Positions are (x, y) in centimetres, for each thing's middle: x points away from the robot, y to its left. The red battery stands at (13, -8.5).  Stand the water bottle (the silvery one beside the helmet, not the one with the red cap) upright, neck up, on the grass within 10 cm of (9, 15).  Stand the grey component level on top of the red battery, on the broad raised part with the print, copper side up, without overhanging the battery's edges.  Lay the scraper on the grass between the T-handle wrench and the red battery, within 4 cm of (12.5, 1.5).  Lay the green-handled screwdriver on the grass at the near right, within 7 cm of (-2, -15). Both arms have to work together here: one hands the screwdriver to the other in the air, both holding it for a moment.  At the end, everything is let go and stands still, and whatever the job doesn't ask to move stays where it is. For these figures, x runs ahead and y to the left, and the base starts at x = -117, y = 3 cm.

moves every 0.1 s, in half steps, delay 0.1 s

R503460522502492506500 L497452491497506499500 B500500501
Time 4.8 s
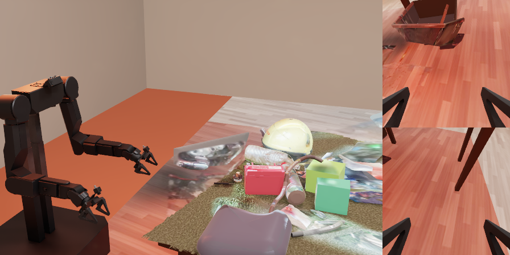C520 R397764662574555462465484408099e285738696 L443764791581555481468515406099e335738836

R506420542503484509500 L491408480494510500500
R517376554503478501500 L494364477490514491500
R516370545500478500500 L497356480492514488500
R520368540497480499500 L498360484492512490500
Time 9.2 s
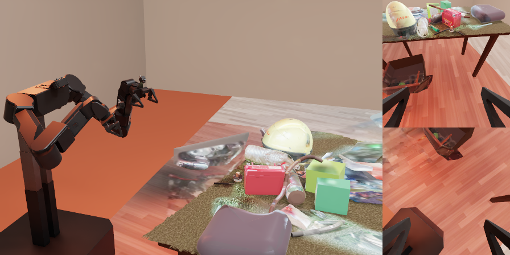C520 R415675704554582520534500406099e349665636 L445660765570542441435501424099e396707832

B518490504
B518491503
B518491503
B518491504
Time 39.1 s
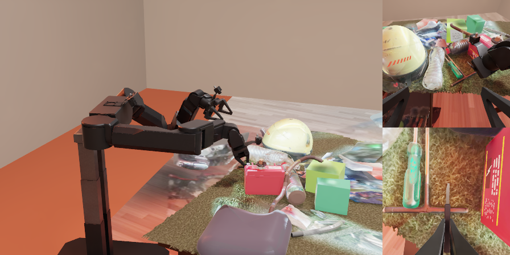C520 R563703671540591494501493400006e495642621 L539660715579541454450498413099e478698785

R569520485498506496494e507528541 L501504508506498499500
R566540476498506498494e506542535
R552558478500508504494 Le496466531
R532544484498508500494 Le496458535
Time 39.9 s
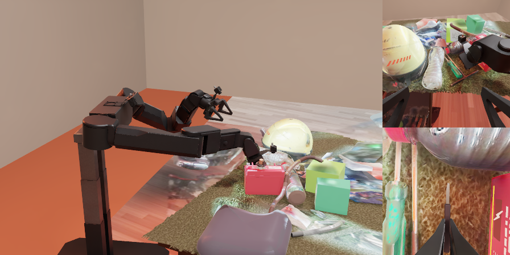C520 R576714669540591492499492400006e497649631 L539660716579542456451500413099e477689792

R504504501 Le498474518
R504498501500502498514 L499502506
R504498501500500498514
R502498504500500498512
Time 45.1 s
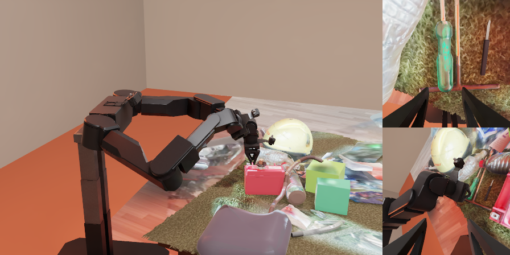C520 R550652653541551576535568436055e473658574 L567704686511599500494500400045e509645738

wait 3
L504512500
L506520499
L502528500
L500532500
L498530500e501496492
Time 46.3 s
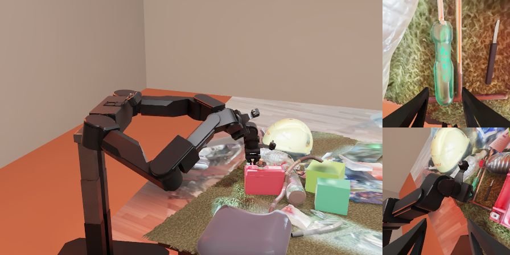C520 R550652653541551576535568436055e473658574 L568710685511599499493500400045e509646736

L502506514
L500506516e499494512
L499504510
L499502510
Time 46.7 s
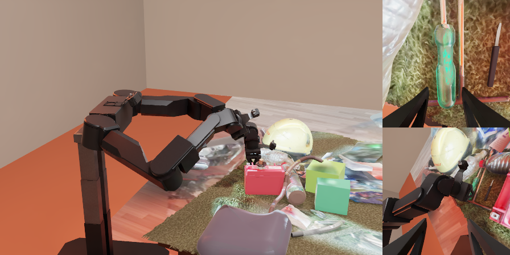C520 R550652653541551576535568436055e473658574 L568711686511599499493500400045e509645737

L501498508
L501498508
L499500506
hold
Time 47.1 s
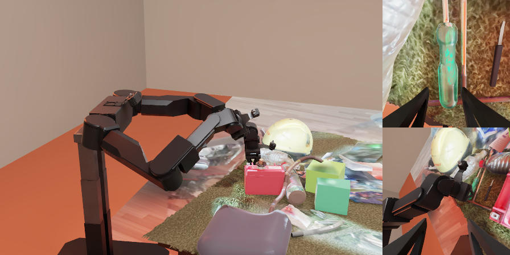C520 R550652653541551576535568436055e473658574 L568711687511599499493500400045e509645737

hold
hold
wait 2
L500500502500500500487
L500498500500500500487
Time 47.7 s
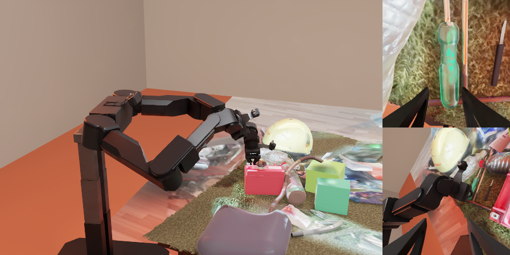C520 R550652653541551576535568436055e473658574 L568711687511599499493500400039e509645737

L500500500500500500493
hold
hold
hold
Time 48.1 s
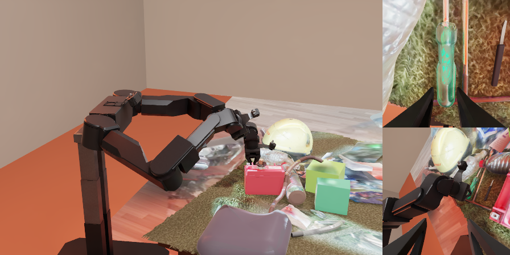C520 R550652653541551576535568436055e473658574 L568711687511599499493500400032e509645738

L500508500
L500518500
L500526500
L500534500
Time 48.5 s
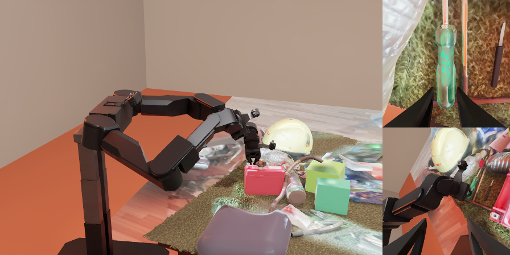C520 R550652653541551576535568436055e473658574 L569712687512599499492500400032e509646738

L498526500
L500512502
L502504502500498500478
L502504500500498500478
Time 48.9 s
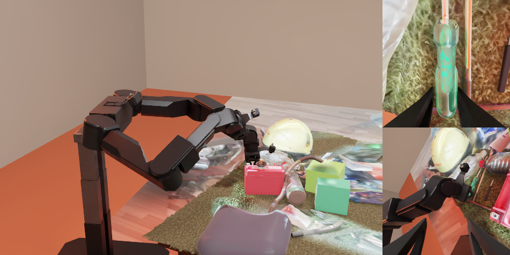C520 R550652653541551576535568436055e473658574 L568715687512599499492500400025e509647738

L502504498500500500487
L502504498500500500487
L502504502500498502487
L500488502501498508490
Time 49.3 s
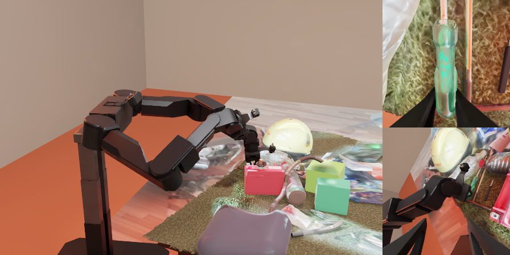C520 R550652653541551576535568436055e473658574 L569715688512599499492500400024e509647737

L498470500499500512490
L500464496500500514490
L503462494500500514490e498456464
L491470493499498510490e497458478
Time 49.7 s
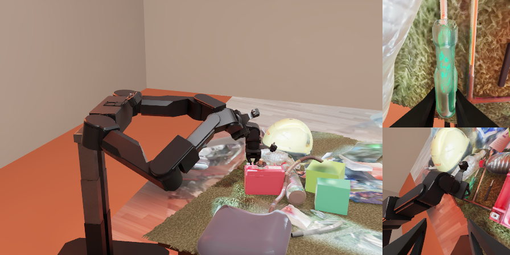C520 R550652653541551576535568436055e473658574 L567711688499600497492497400024e509644736

L482474502506500501490
L449484498502502504490
L425486497501506506490
L415484500497508506490
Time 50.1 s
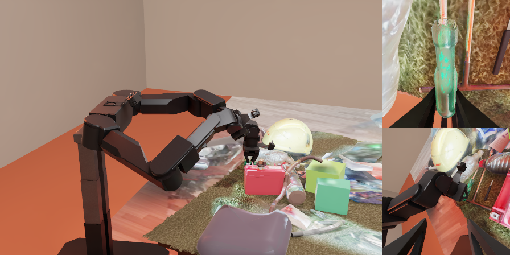C520 R550652653541551576535568436055e473658574 L560709688497600501495501400024e508639737

L439484495497508504490e494466533
L440470487492508501490e492464535
L443454495493506493490
L446462490490508497490
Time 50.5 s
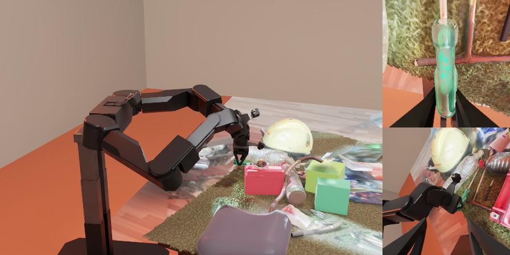C520 R550652653541551576535568436055e473658574 L549706688498600498495498400024e507636745

L466450484479508495490
L483430474468506486490
L488440483474504489490
L490454485474504489490
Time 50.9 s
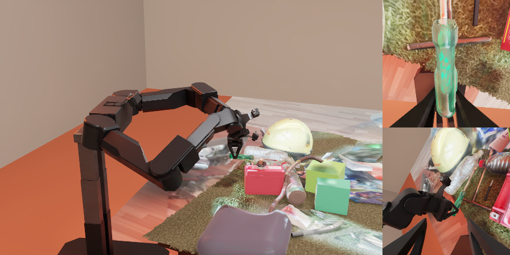C520 R550652653541551576535568436055e473658574 L546696685505598482492482402024e506636755

L491458479470504486490
L492456481462506485490e489560562
L494466485462506485490e489574558
L494474483462504485490
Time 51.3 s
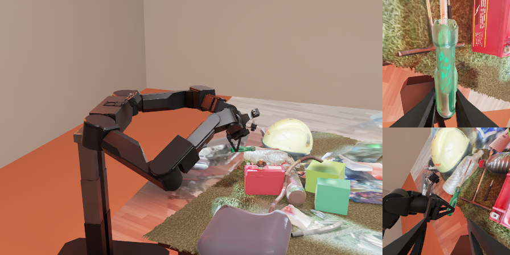C520 R550652653541551576535568436055e473658574 L548689682518590461487463408024e504643764

L494468481464506484490
L496460480462506483490
L496462484462504483490
L494470487464504484490
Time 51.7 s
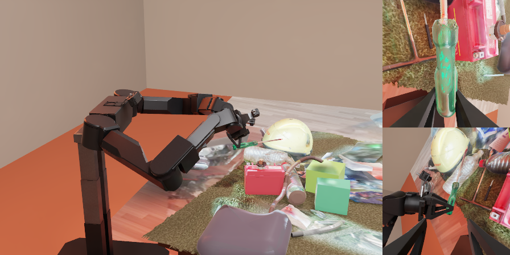C520 R550652653541551576535568436055e473658574 L550683678528574439479443420024e501657772

L496468486464504484490e479574523
R510510519 L496466484466506484490e480572515
R518520534 L496472486470504486490
R519526542 L493476489476504489490
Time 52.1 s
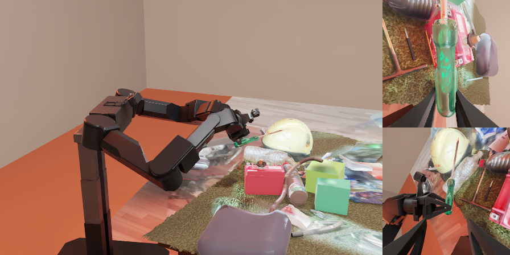C520 R551652654543550575535567435055e473658575 L551679676534556424471429435024e497668775

R513524537 L493478493487502492490
R513526527498498502500 L493482495489502493490
R517526520 L493480493487504492490
R515528526 L493484495487504494490
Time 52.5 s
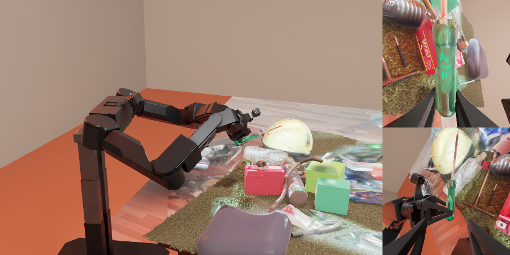C520 R553654659542550575537567435055e476658578 L552676675537546419467425442024e496673776

R511526527 L494486497489502495490
R511524521 L494484497491502495490
R510522519 L493484495491502495490
R513522521 L493486495491504495490
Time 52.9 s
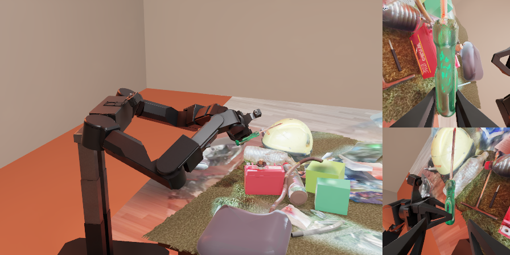C520 R554656662542550576537567435055e477659580 L552675675538541417465423446024e495676776

R513524523 L491484493491504495490
R508522519 L494488497494502497490
R506518513 L494488497
R505516507 L492490497
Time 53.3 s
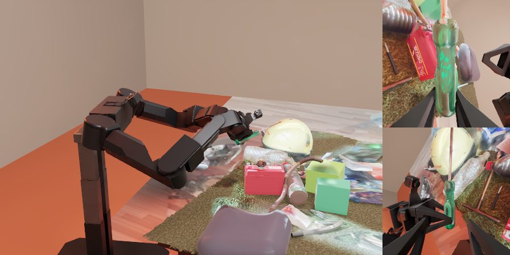C520 R555657663542550576537567435055e478660581 L552674674538537416463422449024e494677777

R505516507 L494490497
R505514507 L492490497
R505514507 L492490497
R503512508 L494492497
R501506506 L496496497
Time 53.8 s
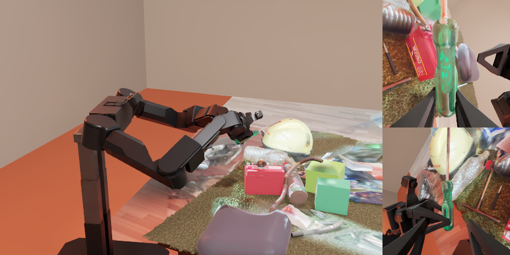C520 R555658664541551576536567435055e479660582 L552673674538537415462422450024e494677777

hold
L498498498
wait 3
R515514524500498498500
R528526545
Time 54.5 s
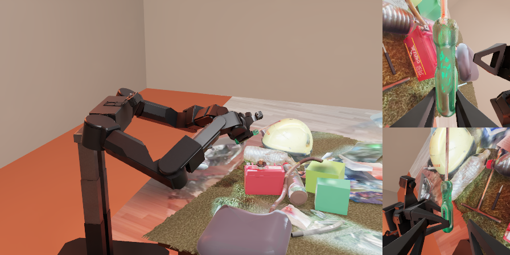C520 R556659665542550576537566435055e480661584 L552673674538536415462422450024e494677777

R524532549500496502500
R521528540
R526522527500500498500
R524520527
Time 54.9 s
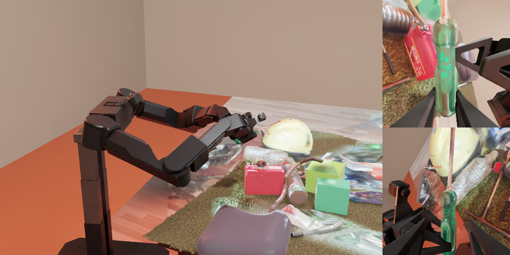C520 R561664674541550576539566436055e484662590 L552673674538536415462422450024e494677776

R518520528
R510512517
R509508511500500500489
R509508509500500498489
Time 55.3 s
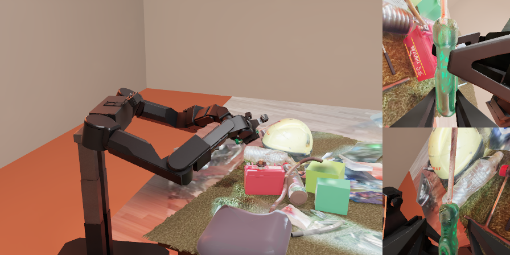C520 R564667678541550577540566436051e486663595 L552673674538536415462422450024e494677776

R507510511500500500493
R504510514
R505506507
R502504504
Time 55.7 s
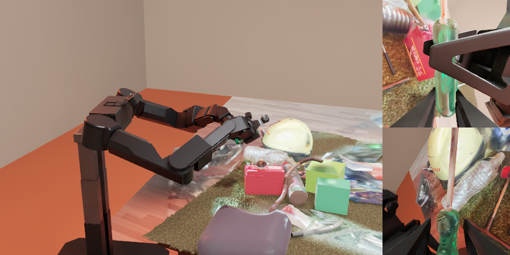C520 R565668681541550577540566436044e487663596 L552673674538536415462422450024e494677776

hold
R500500498500500500464
R500500498500500500464
R500500498500500500478
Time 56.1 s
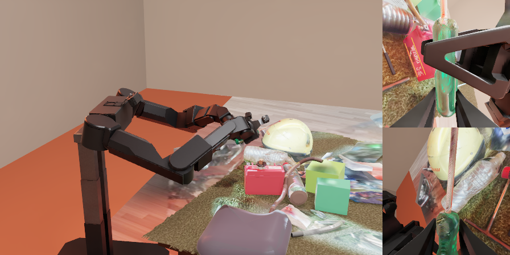C520 R565669681541550577540566436024e487663597 L552673674538536415462422450024e494677776

R500500498500500500484
R500500498500500500484
R500500500500500500484
R497498494
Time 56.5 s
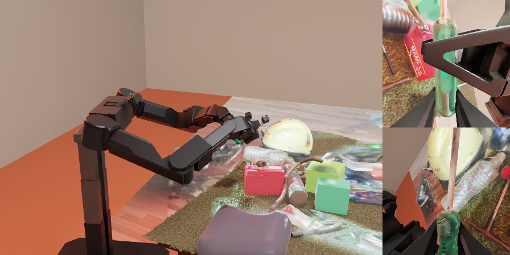C520 R565669681541550577540566436024e487664597 L552673674538536415462422450024e494677776

R495494491
R495492489
R497494490
R497494488e495508495
R499494488
R499496492
R499494494
R499494494
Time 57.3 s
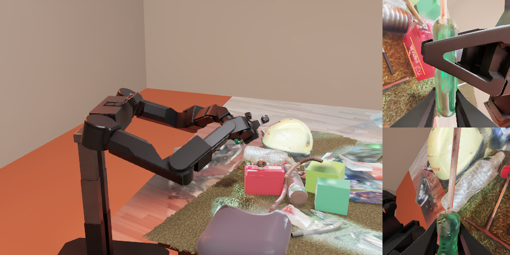C520 R565668680541550577540566436024e487664596 L551673673537536415462422450024e494677776

R501496494
R501496494
R501496494
R501496494
R501496494 L502500502500500500515
R501496494 L500500502500500500515
R501496494 L500500502500500502512
R500496498
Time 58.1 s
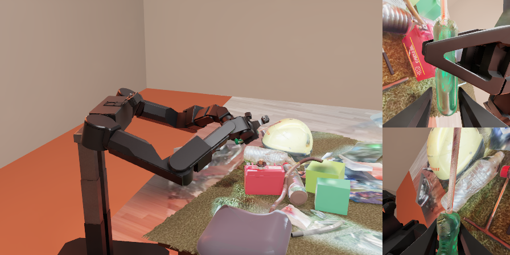C520 R565668679541550576539566436024e487665596 L551673673538536415462422450037e494677777

R500496500
R498496502
R500496502
R498496502
R498496502
L489488528
L478478553
L474468570501498496500
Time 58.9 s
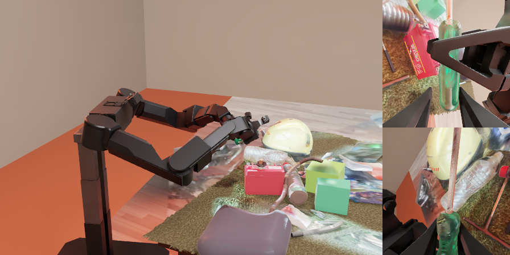C520 R565668679541550576539566436024e487664596 L550671678538537415463422450037e493677779

L477478539
R479508480486492500490 L483490524512502497506e492494515
R457520461474484499490 L489498528520504500506e498480512
R469516463480490498490 L494490517512502497500
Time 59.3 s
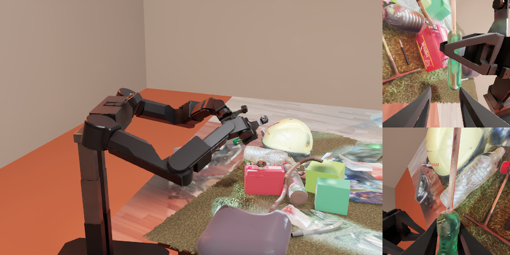C520 R560672677535557575542561433024e486664594 L548670688538543418464425444041e490673786

R472506465479490496490 L509494511521500493508
R458508467471482497490 L516514502534502496508
R467502476479488496490 L516508498526500497505
R472504465479490496490 L525510503524498497509
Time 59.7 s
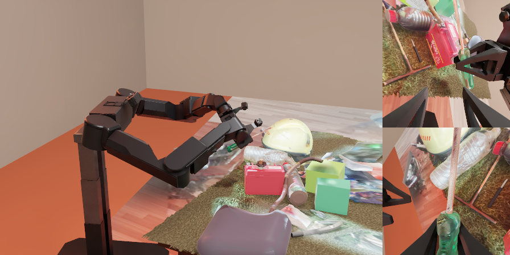C520 R554675670529567568548552429024e482661587 L550668690540554425461436434048e491666787

R457514461471482497490 L527522507534498498508
R470508471479488496490 L523514503524498499505
R472506467479490496490 L522506495524500497509
R457514463471484497490 L522520497534500500509
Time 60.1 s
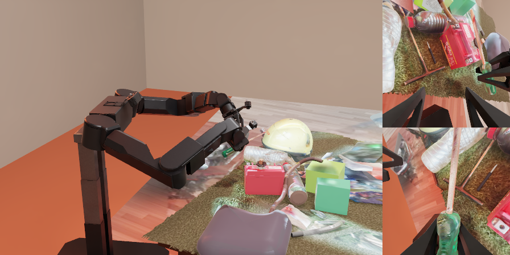C520 R547679663523577560555540427024e479658582 L553672693541567437462450422058e494658784

R468506472479488496490 L519510494524500499505
R470506467479488496490 L522506495524500497508
R457514461471482497490e481452474 L527520503534500498508
R468508470479488496490e483450478 L522512495526500497505
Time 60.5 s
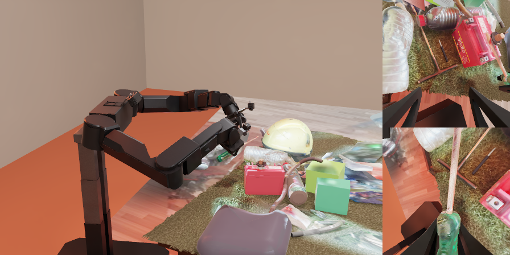C520 R539683656518586548563527428024e476654578 L557675694541578453462467413069e497651780

R469506463478490499490 L522508497526500497509
R459516463472484499490 L525516503536500498508e519468457
R469516474480488498490 L522512497526500499505e516476464
R476522471484490498490e484460486 L519510492522500499509
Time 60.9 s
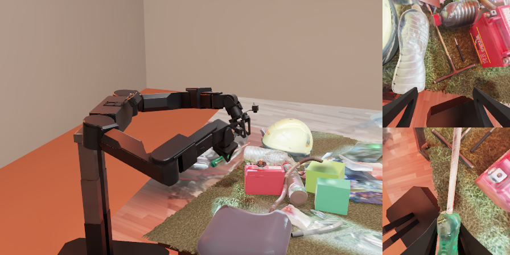C520 R532686649515592536569517430024e472648573 L561676695543584468462485409076e500644774

R475534461480488498490e482458484 L522516501530500498509
R477530459480492500490 L522510499526500497505
R488538465486494500490 L518510498524500497507
R490552467488492499490 L523514503528500497507
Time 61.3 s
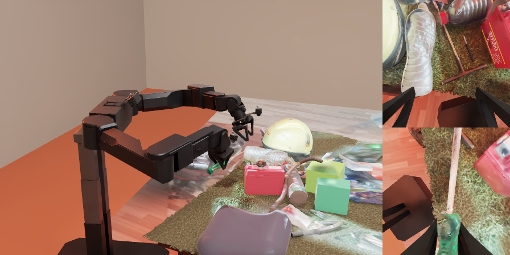C520 R528692643514595527574507433024e469644571 L564679697543589483463500407086e502639768

R487564461488494503490e491492491 L522516499528500499505
R487574457487496506490e491496493 L524514499528500497500e510458448
R488574455484496504490 L522514501528500497500e508456447
R499560460490496499490 L523512503530500496500
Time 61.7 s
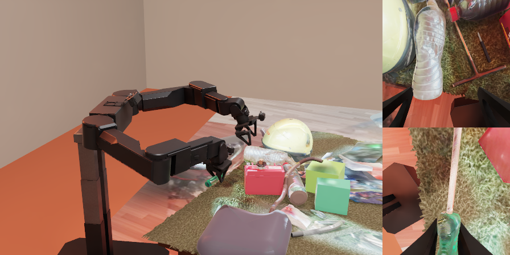C520 R527704636514597520578502437024e468645569 L568683698543590499463517409089e504634761

R494550468492498503490 L516510500520500498500
R494546481497502506490 L520520502526500497505
R503534490 L527524507536500496505
R505530491e507500505 L533530504542498497505e509472408
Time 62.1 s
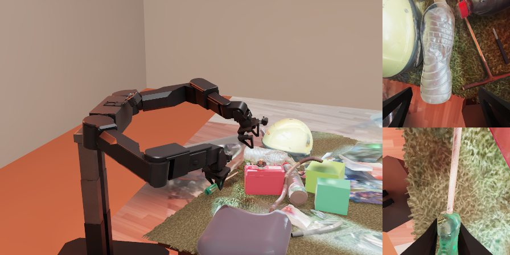C520 R525710634513597518579500439024e467646568 L571687700544588516463534413093e505630752

R503530492e507498507 L532528502542498495500e506474403
R503518492 L525506503528500495500
R505504495 L514498500512500497500
R506500497498502500514 L506494501
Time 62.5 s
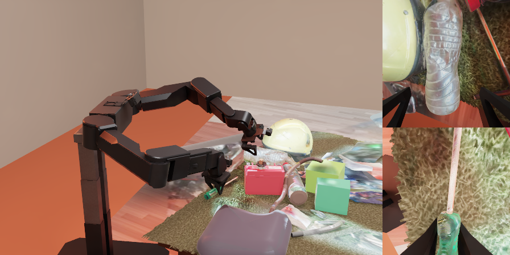C520 R525715632512598517579501438024e468647569 L575691699545584531463549421095e506627740

R506500499498502500513 L506494503
R506500499500500500511 L504494501
R506500499 L504492500
R505500495 L504494501
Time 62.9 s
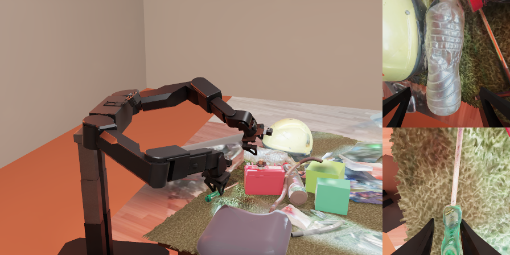C520 R525715632512598517579501438035e468647569 L575691700545584532464549421095e506627740

R504500498 L504496498
hold
L500500496
R502498502 L498500496
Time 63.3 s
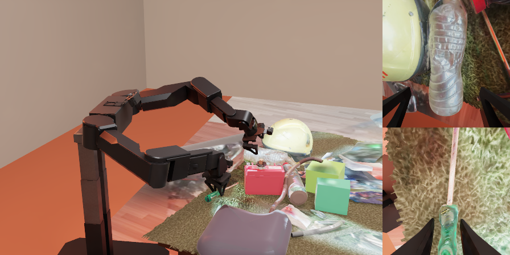C520 R525715631512598517578501438035e467646569 L576690700545583532464550421095e506627740

R500468502
R500438502
R502416504
R502440504
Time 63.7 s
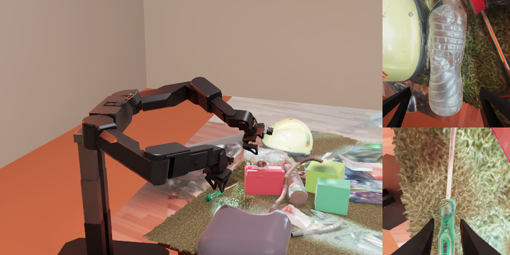C520 R526706631511598516578502437035e467643568 L576690700545583532464550421095e506627739

R486448500503504494500 Le497486490
R469446490505508495500 Le497484490
R464430486507506493500e454460467 L500496498
R476448489505504493500e465462480
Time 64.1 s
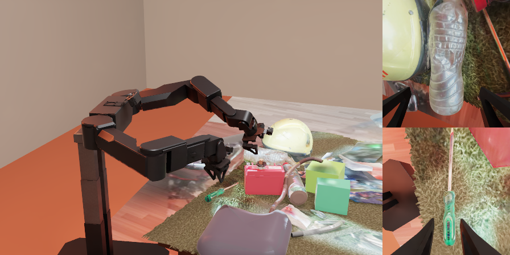C520 R523695630515597519574502433035e463638566 L576690701546583533465551422095e506625739

R474464489501504496500 L500504498
R467480490502506500500
R468476486504506498500
R474472489503504496500
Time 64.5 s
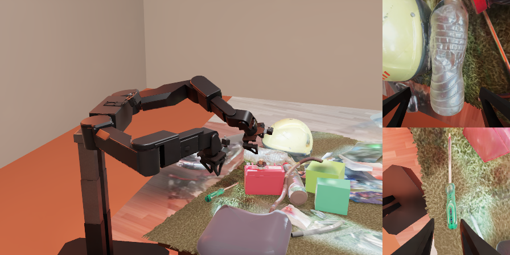C520 R520690628518596520571501430035e458633563 L576690700545583533464551421095e505625739

R479476495e474478489
R481478496504502498500e479476493
R485484492
R483492490502502500500
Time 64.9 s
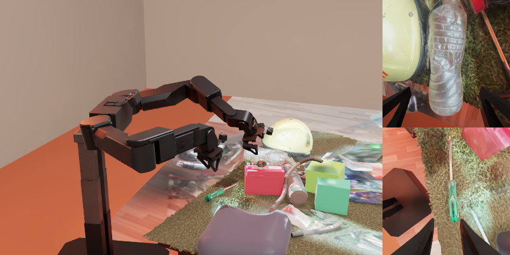C520 R518685628520596521570501429035e454630561 L576690700545583533464550421095e505625738

R481492492502502498500
R481488494502502498500
R485490496 Le498490496
R490496497e490486497 Le498490496
